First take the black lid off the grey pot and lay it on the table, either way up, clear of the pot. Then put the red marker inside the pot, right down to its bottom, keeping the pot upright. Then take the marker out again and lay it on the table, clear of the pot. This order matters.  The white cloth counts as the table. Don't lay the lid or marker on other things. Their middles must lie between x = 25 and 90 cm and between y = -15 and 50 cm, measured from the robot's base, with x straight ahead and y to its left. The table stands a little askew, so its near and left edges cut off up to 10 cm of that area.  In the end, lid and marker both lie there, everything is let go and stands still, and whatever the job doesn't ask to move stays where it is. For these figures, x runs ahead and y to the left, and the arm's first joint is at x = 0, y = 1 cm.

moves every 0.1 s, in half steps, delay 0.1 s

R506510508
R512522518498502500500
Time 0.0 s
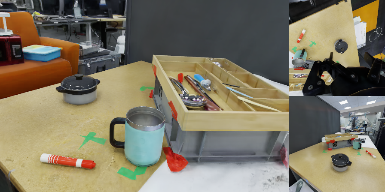C525 R419504369510593535447475581089e361417245

R526548540494506502500
R540572562490510502500
R556596584482516506500
R568610604476520508500
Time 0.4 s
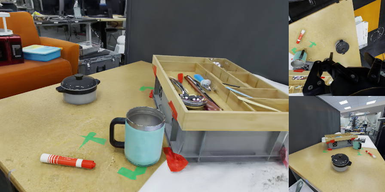C525 R424514374511595530450479584089e368413258

R573620618474522512500
R575624628474524516500
R573626634474526518500
R573626636476526518500
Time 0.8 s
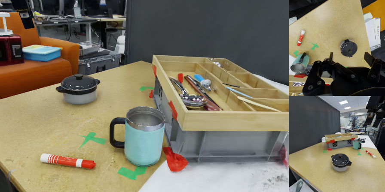C525 R432529385510598516459490591089e384410280

R569622632478524518500
R565620624478522518500
R560604608482518516500
R556588594484516512500
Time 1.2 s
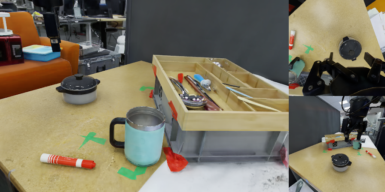C525 R441547401504600506468496595089e409416301

R544564572488512508500
R532544556490508504500
R522520538494506500500
R516504522494504498500
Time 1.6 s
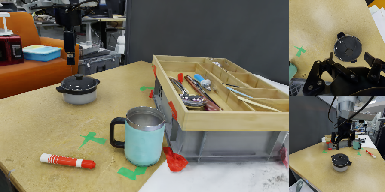C525 R445557409498600502472498596089e420425312

R514496512496504496500
R512492506496502496500
R512492502496502494500
R512494500496502496500
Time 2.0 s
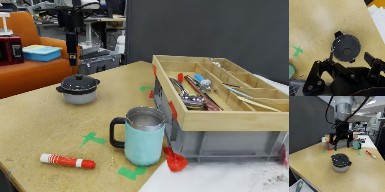C525 R446556410499600501473498596089e421426313

R508494502
R506496502
hold
hold
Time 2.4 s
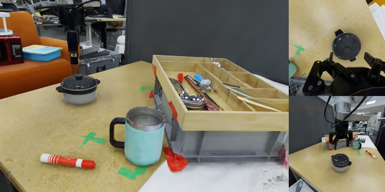C525 R447556411500600500473500596089e421427314

hold
hold
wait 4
R502516504500500500479
R504532510500500500479
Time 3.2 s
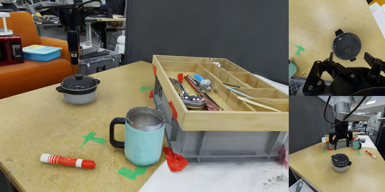C525 R447556411500600500473500596085e421427314

R506552512500500500469
R506568516502500500479
R504564518504500500488
R504554518
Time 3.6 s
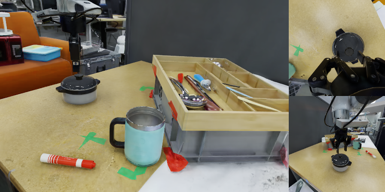C525 R447564411500600498473502596054e423430317

R502536516
R504522514
R502508512
R502502512
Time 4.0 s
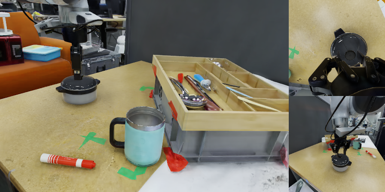C525 R448569411500600498473502596054e425434320

R502500510
R502500510
R502500508
R502500508
R500502506
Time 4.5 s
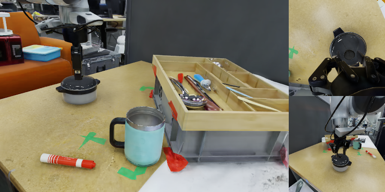C525 R448569412500600499473501596054e425434320

hold
hold
R498500498500500500491
R498498496500500500491
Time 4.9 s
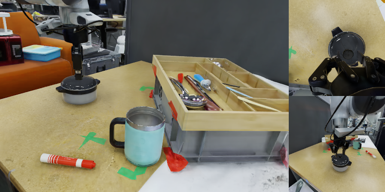C525 R448569413500600500473500596051e425434320

R500498496500500500489
R498498496
R498498496500500500460
R498498496500500500460
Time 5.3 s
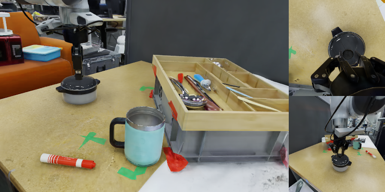C525 R448569413500600500473500596035e425434320

R498498496500500500461
R500498496500500500468
R500484496498500500469
R500472496498500500469
R500462496
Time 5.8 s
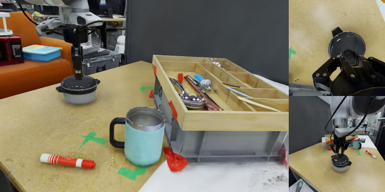C525 R448568413501600501473499596032e425433320

R498454494
R496460492
R492470488
R490480488
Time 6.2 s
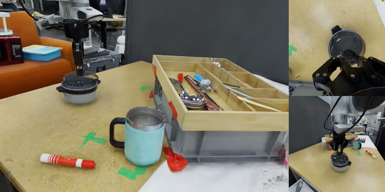C525 R449565414502600502473499596032e424432319

R488486488
R488488488496500504490
R490488490496500504490
R492488492
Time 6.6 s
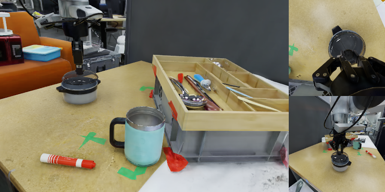C525 R448564413502600501474500596032e423431318

R496490494
R498494496
hold
hold
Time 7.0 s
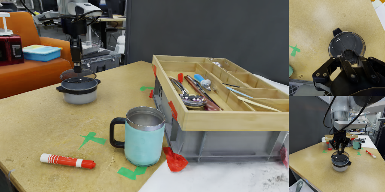C525 R448562413501600500474500597032e423431318

hold
hold
hold
hold
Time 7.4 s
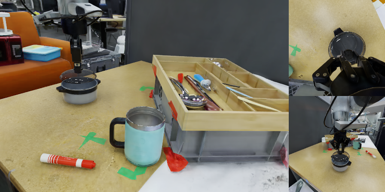C525 R448563412501600500473501596032e423430317

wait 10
R504500488
R508498474500502500490
R514494436500506500490
R520486402502508500490
R525478364502510498490
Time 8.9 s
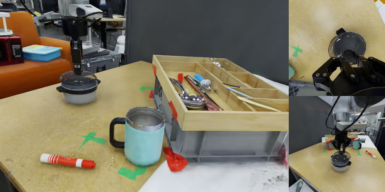C525 R449564407499600499475501597032e423428314

R527472336502512498490
R527478320502514496490
R523488316502518496490
R519516326502520494490
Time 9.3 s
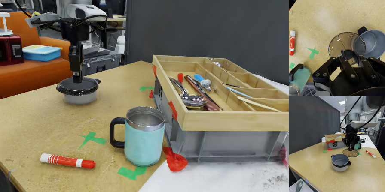C525 R456563381498600500484500599032e420421304

R517540338502522494490
R511566376502520496490
R508582410502518496490
R504578450502512496490
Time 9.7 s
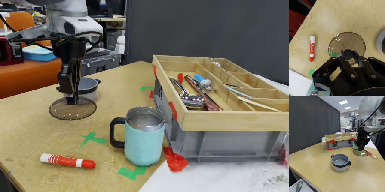C525 R458572362499600500494500600032e420419300

R502576478500510496490
R500560498500508498490
R500548508
R504534512
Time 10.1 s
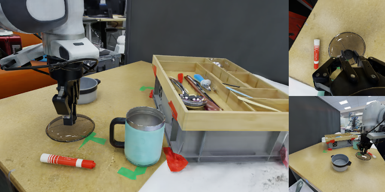C525 R457580358498600500497500600032e424422302

R508524514
R510516514
R510510512
R510508512
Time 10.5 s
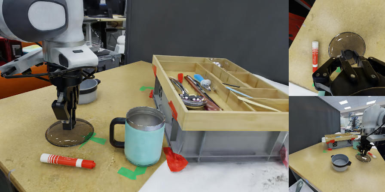C525 R457582359498600500497500600032e425423304

R510506512
R506506510
R504506506
R502504502
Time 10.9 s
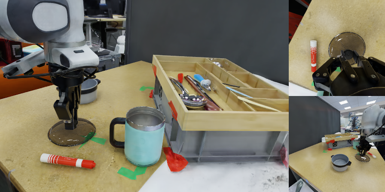C525 R458583360500600500498500600032e426424305

hold
hold
hold
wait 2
R500498500500500500519
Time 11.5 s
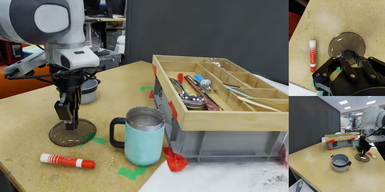C525 R458583360500600500498500600032e426424305

R500498500500500500519
R500498500500500500519
R500496500500500500512
R500482500
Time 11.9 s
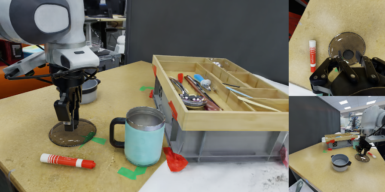C525 R458583360500600500498500600050e426424305

R500466500
R500452494500502502500
R498442488500504506500
R502440452498508514500
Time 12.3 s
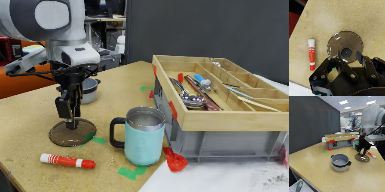C525 R459580362500600502500498600050e425423303

R506442418498512522500
R511452376498514524500
R513462350498512524500
R509474354498508520500
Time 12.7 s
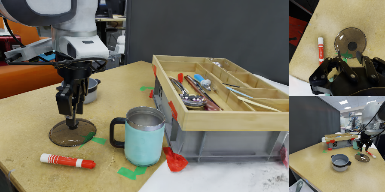C525 R464574349491600502509499600050e424419295

R501480370500504516500
R492484406500502512500
R484484432500498508500
R480484460500498506500
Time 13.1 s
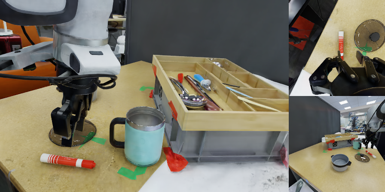C525 R467574333486599502513500599050e423417288

R478484478500496506500
R478484486500496504500
R480486488500496504500
R480486488
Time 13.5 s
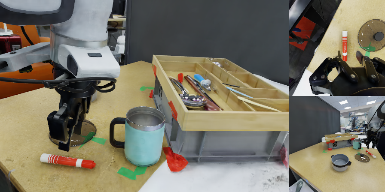C525 R466573331485599502513500599050e422416287

R480486490
R484488490
R490490492
R496494494
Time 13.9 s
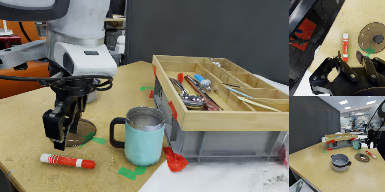C525 R464572331484599502512500599050e420415287

hold
hold
R502504502
R502504504
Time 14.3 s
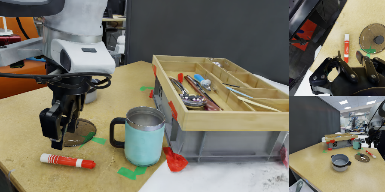C525 R464572330484599502512500599050e419414287

R502504504
R502504504
R502504504
R502504504
R502504504
R502504504
R502504504
R502504504
R502502504
R504502504
R504500504
hold
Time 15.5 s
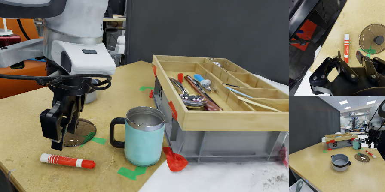C525 R464572330483599502512500599050e420415287

hold
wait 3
R498514500
R498526502
R500552504500500500494
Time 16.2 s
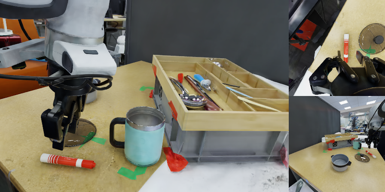C525 R464573330483598502512500599050e422416287

R502574506500500498494
R504578506
R504576506
R506560506
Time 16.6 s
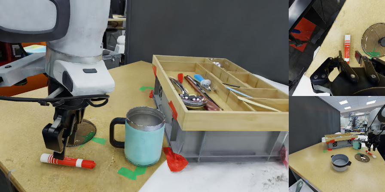C525 R463582331482598502511500599044e428420289

R510544504
R510530504
R510520502
R508512500
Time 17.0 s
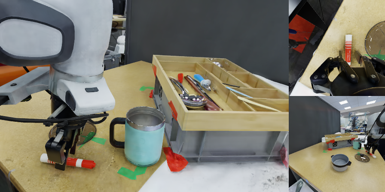C525 R463587331482598502511500599044e434424291

R508506500
R506504500
R506502498
R506502498
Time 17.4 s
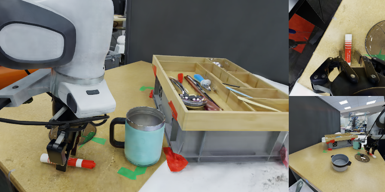C525 R464588332482598502511500599044e435424292

R504502498
hold
hold
hold
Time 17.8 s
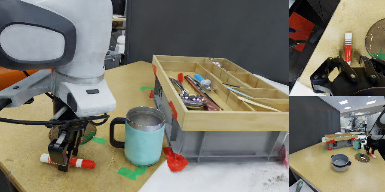C525 R464588332483599502512500599044e435424292

hold
hold
R498500498500500500460
R498500498500500500460
